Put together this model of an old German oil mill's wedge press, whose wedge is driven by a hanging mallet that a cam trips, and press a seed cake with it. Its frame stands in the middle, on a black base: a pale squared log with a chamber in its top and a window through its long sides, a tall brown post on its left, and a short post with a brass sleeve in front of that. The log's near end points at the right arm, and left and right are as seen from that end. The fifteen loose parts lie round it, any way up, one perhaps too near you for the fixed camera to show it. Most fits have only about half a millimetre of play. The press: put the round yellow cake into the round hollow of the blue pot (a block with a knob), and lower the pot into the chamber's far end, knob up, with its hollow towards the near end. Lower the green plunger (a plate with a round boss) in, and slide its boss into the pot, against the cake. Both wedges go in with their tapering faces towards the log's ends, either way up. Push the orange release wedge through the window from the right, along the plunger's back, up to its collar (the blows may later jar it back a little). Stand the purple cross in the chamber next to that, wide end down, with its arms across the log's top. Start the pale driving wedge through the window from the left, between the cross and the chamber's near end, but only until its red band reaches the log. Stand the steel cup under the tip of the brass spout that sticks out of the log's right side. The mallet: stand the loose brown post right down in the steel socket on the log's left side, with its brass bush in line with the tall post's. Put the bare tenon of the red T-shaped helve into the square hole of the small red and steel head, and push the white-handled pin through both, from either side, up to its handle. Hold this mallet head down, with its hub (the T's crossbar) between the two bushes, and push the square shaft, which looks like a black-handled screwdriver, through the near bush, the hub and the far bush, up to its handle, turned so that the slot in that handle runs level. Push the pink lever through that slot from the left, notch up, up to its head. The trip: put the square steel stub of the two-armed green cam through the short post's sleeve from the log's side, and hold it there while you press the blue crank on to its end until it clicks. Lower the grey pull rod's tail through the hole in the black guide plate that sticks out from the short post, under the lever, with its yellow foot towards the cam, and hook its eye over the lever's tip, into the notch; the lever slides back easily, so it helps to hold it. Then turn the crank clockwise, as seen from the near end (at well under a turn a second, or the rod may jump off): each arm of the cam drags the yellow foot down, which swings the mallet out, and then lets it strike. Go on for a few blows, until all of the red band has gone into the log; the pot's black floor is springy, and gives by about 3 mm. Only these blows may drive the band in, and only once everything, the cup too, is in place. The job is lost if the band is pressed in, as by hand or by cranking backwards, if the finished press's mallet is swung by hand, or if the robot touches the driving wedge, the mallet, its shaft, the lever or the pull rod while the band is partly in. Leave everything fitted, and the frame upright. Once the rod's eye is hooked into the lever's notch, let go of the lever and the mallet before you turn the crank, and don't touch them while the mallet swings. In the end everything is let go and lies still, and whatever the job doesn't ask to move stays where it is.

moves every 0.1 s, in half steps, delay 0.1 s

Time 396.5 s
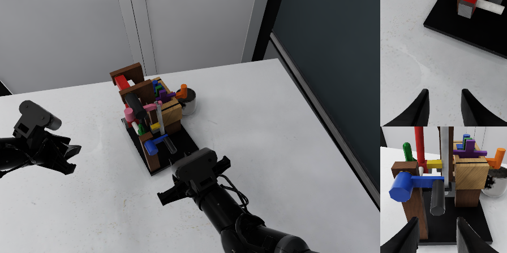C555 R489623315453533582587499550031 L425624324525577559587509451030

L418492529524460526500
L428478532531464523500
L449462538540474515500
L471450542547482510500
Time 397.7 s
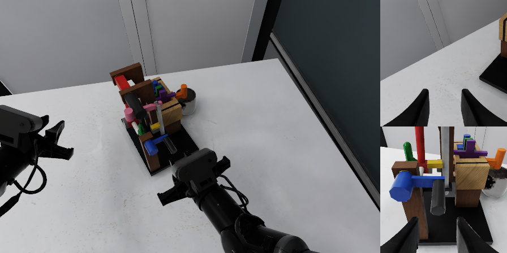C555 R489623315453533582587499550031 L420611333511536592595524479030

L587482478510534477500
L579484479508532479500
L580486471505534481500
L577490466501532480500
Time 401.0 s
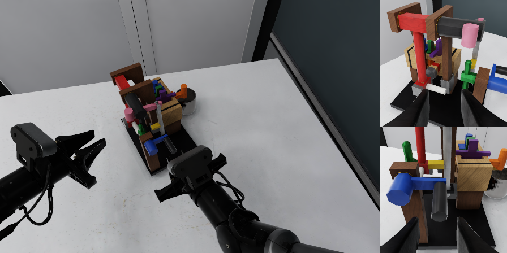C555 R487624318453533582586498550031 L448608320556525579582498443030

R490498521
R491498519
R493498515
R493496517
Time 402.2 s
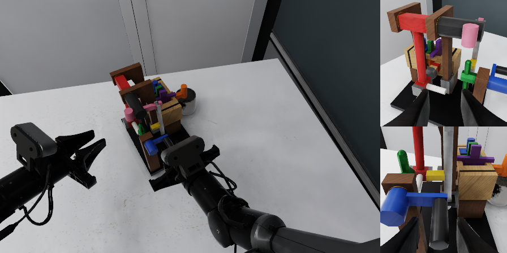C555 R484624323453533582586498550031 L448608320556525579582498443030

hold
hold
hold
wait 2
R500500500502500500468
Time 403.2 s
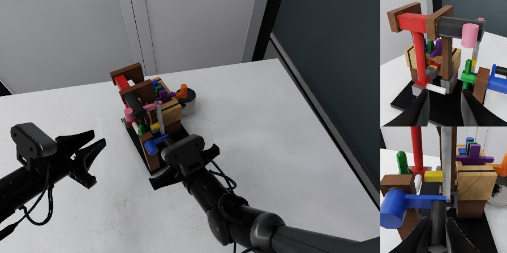C555 R484624324453533582587498550014 L448608320556525579582498443030

R500498498502500500487
R498506500
R498514500
R494526497
R491532494500502502490
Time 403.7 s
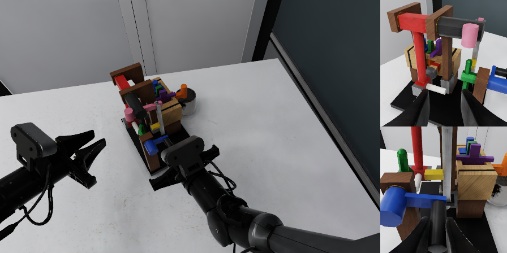C555 R484625324453533582587498550014 L448608320556525579582498443030

R481536491
R474536485
R467530482
R461524479
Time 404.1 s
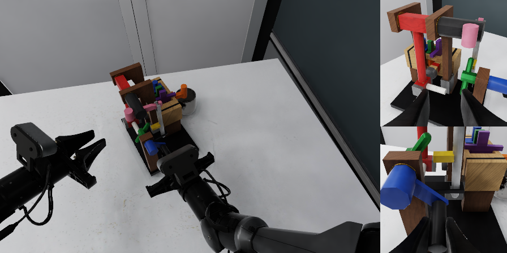C555 R481631322454533582587498550014 L448608320556525579582498443030

R457512477
R456504474
R456490474
R454480474
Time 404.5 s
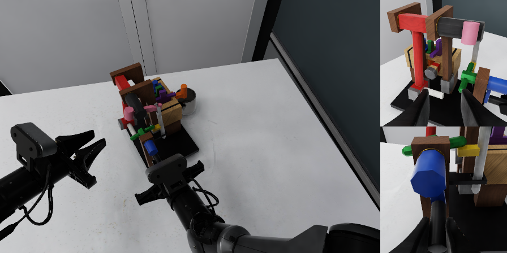C555 R475634318454533583587499549014 L448608320556525579582498443030

R457468477
R457458477
R463446480
R468436482
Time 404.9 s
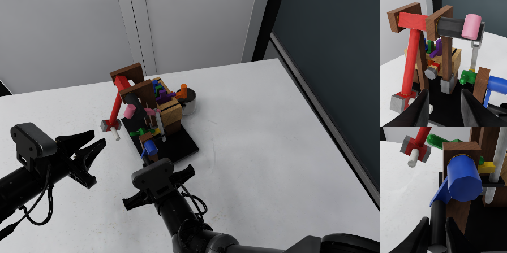C555 R470632316456534583588497547014 L448608320556525579582498443030

R480426488501496504490
R489418494503496507490
R504422503503498507490
R518438511
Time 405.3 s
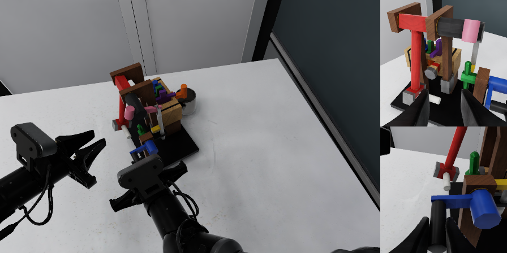C555 R466622313453533582586498550014 L448608320556525579582498443030

R530452517
R535460520
R541470523
R546480526
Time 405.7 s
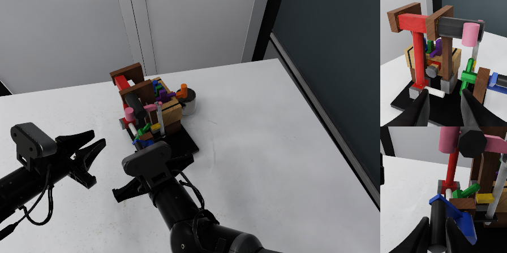C555 R470615315453532582587499550014 L448608320556525579582498443030

R548492528
R548502528
R548514528
R546526528
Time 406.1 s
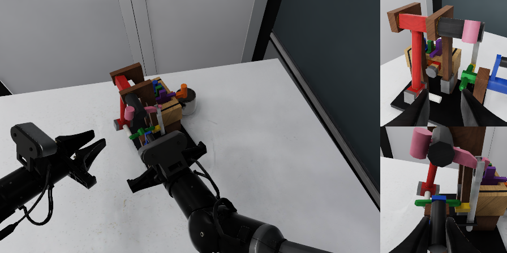C555 R477613319453532582586498550014 L448608320556525579582498443030

R538536525
R535546522
R527556519
R520564514
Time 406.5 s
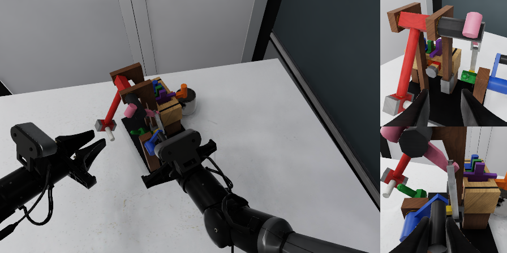C555 R482617322452531582586499551014 L448608320556525579582498443030

R503562505
R490554496
R481544491
R476538488
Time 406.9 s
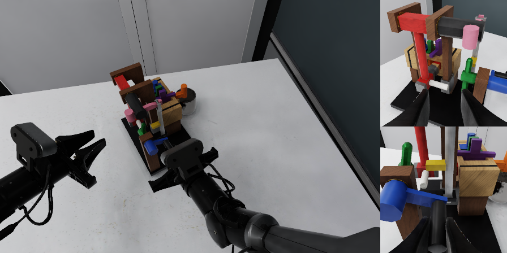C555 R484628323453533582587498550014 L448608320556525579582498443030

R468530482
R463524480
R457516477
R454506474
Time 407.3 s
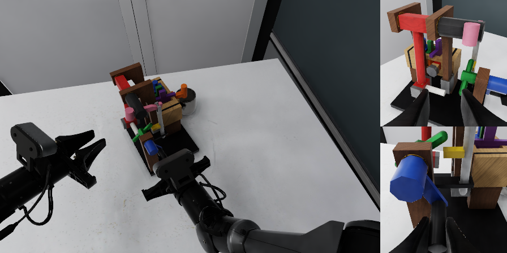C555 R479633320453533582587499550014 L448608320556525579582498443030

R454494474
R452484474
R457470477
R459460477
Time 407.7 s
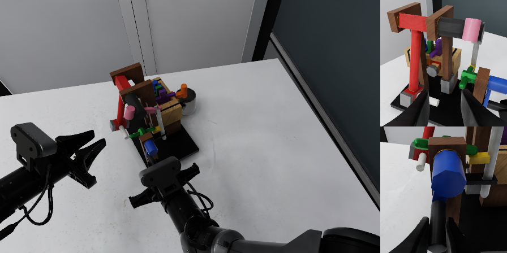C555 R473633317455533583588499548014 L448608320556525579582498443030

R463448480
R467438482
R476426488
R487420494503498505490
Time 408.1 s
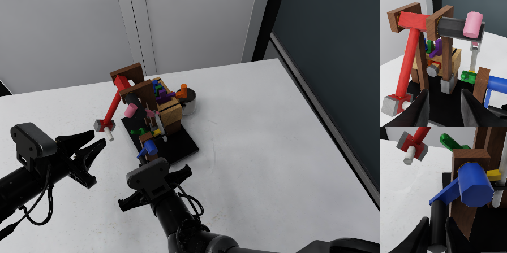C555 R468630314455535582587497549014 L448608320556525579582498443030

R502422500
R517436509
R528450515
R533460520
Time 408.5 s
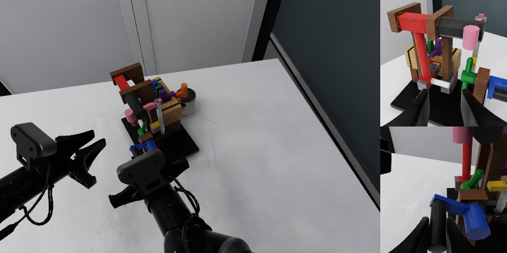C555 R468618314453532583587498550014 L448608320556525579582498443030

R539470523
R544478526
R548490528
R548500528
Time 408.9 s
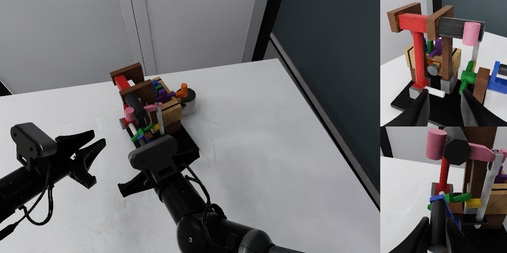C555 R473613317453532582587499550014 L448608320556525579582498443030

R550512529
R548524528
R533520520
R526526517
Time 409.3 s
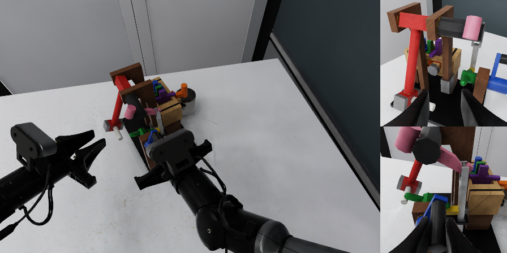C555 R480614321453532582586498550014 L448608320556525579582498443030

R524532516
R526536517
R522532514
R516532511
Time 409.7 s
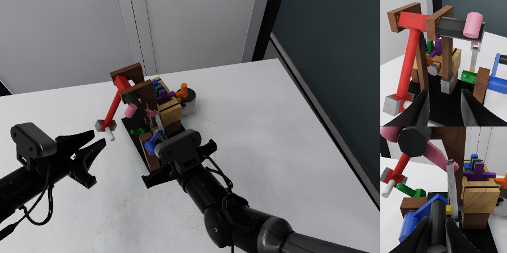C555 R482617322452531582586499550014 L448608320556525579582498443030

R509528508
R505524505
R504522503
R502520502
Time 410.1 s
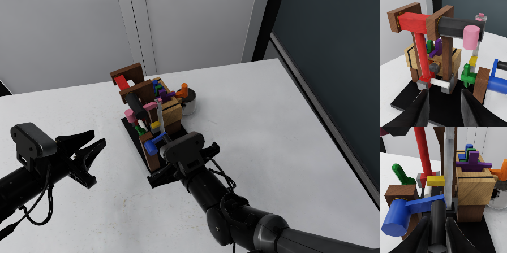C555 R484621323454533582587499549014 L448608320556525579582498443030

R502518502
R502512502
R500504502
hold
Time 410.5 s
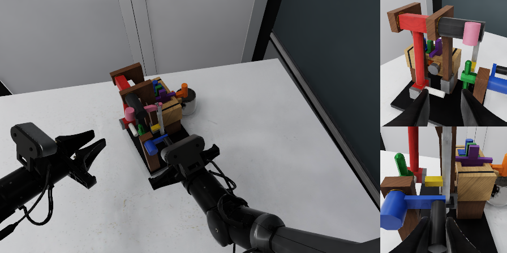C555 R484624323454533582587499549014 L448608320556525579582498443030

hold
hold
hold
hold
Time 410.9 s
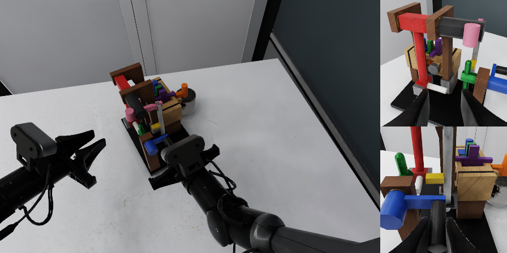C555 R484624323454533582587499549014 L448608320556525579582498443030

hold
hold
hold
hold
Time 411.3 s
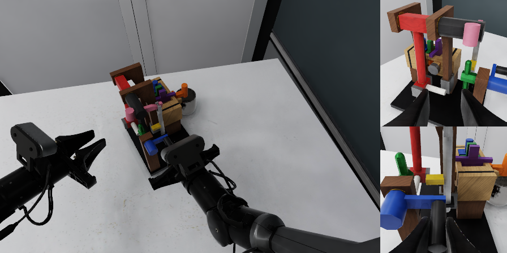C555 R484624323454533582587499549014 L448608320556525579582498443030

hold
hold
R500506500
R498512500
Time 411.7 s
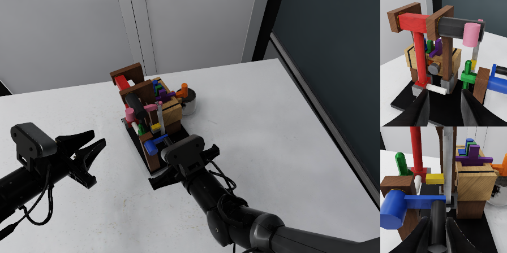C555 R484624324454533582587499550014 L448608320556525579582498443030

R496522497
R492526497
R487526494
R483528491
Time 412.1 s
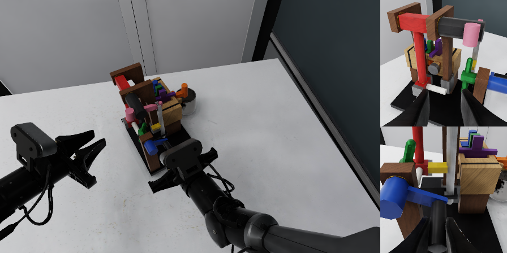C555 R483628323453535581586498550014 L448608320556525579582498443030

R478524488
R476520488
R470514485
R468510482
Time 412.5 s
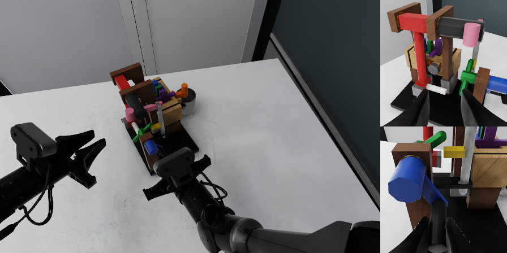C555 R479633321453534581586498551014 L448608320556525579582498443030

R467504480
R465500480
R463490480
R463484478
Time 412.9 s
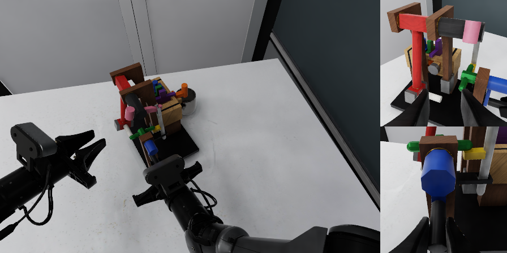C555 R474634318454533582587499549014 L448608320556525579582498443030

R465476480
R465468480
R467460480
R469450481
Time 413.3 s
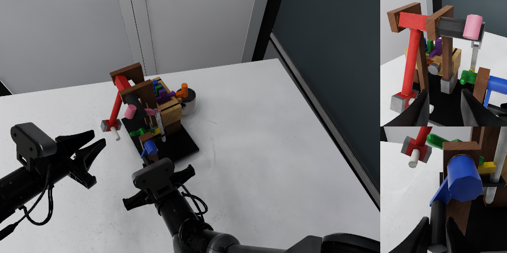C555 R470632315456534583588498548014 L448608320556525579582498443030

R474442483
R480436486503496505490
R487446492505496505490
R496468497
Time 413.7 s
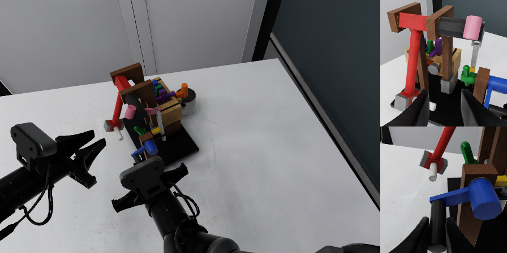C555 R467626313454534582587499549014 L448608320556525579582498443030

R500484498
R500486500
R500486500
R500486500
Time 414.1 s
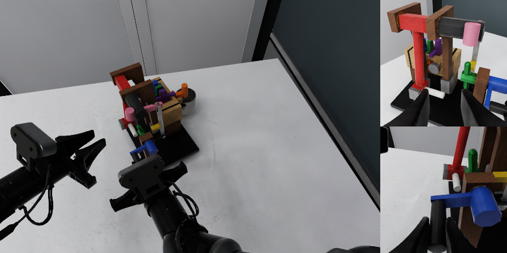C555 R466624313453533582587499550014 L448608320556525579582498443030

R500490500
R500492500
R500496500
hold
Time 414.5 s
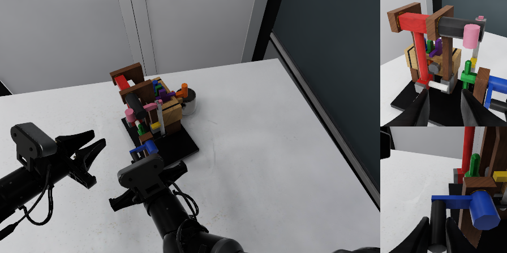C555 R466623313453533582587499550014 L448608320556525579582498443030

hold
hold
hold
hold
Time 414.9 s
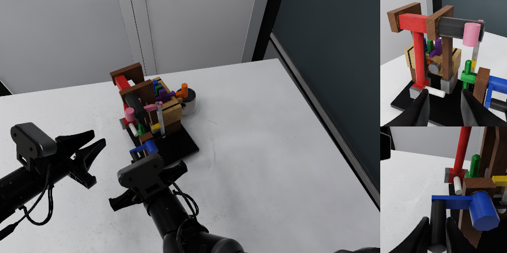C555 R466623313453533582587499550014 L448608320556525579582498443030

hold
hold
hold
hold
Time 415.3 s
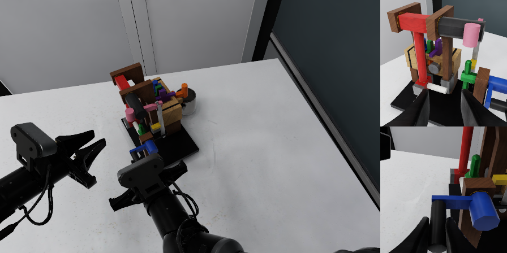C555 R466623313453533582587499550014 L448608320556525579582498443030

hold
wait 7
R500500500500500500521
R500500500500500500521
R500500500500500500516
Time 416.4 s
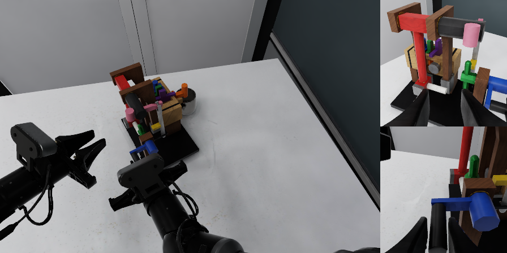C555 R466623313453532582587499550024 L448608320556525579582498443030

hold
R502504498
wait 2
R508504487
R514504476
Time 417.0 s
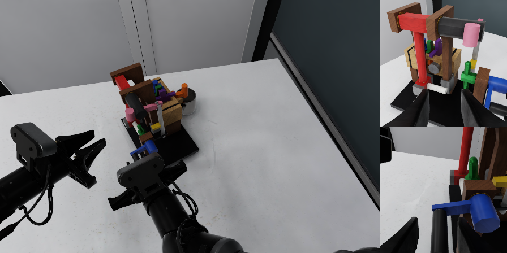C555 R466622313453532582587499550033 L448608320556525579582498443030

R518506468
R519508463
R523508457
R526508454
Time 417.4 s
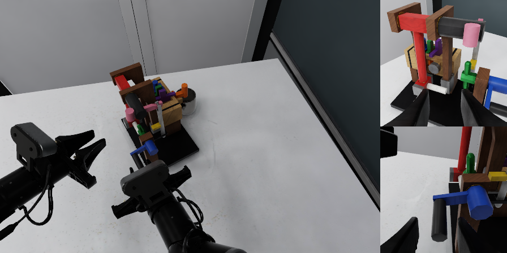C555 R469622309453531582586498550033 L448608320556525579582498443030

R526508456
R519508471
R517508474
R514508476
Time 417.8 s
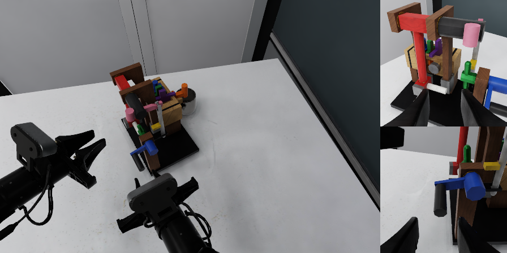C555 R472622303453531582587499550033 L448608320556525579582498443030

R514508476
R514508478
R514508480
R514510480
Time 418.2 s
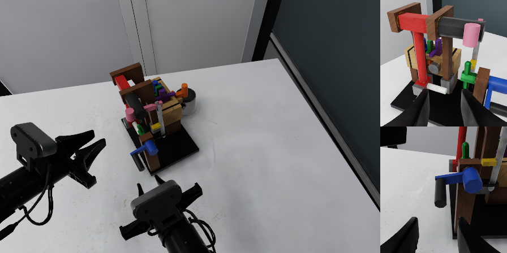C555 R474622300453531582587499550033 L448608320556525579582498443030

R514510480496500497500
R511508484
R506508489
R503510492
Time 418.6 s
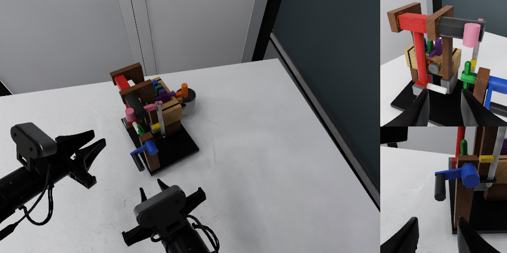C555 R475621298453531582587500550033 L448608320556525579582498443030

R503510494
R503510494
R503510494
R503508496
R502506498
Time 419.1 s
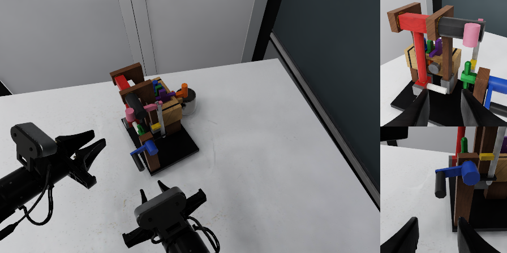C555 R475622297453532582587500550033 L448608320556525579582498443030

hold
hold
hold
hold
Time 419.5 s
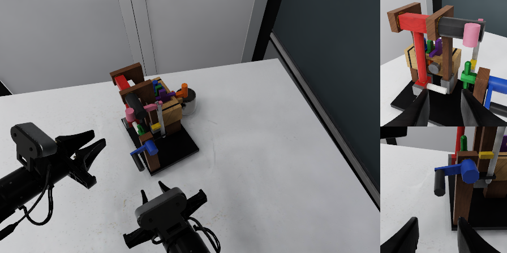C555 R476622297453532582587499550033 L448608320556525579582498443030

hold
hold
hold
hold
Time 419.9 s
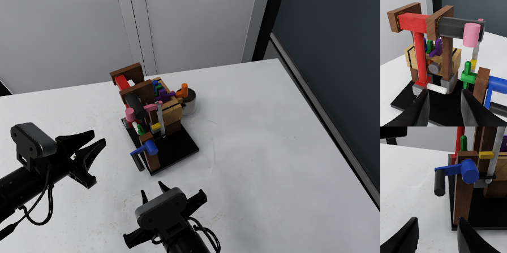C555 R476622297453533582587499550033 L448608320556525579582498443030

hold
hold
hold
hold
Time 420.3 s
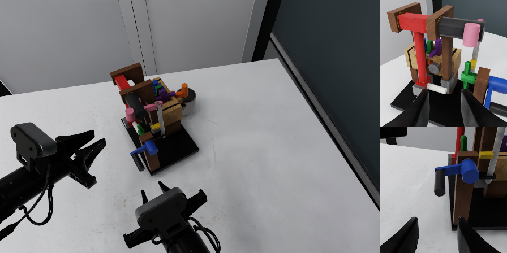C555 R476622297453533582587499550033 L448608320556525579582498443030

done
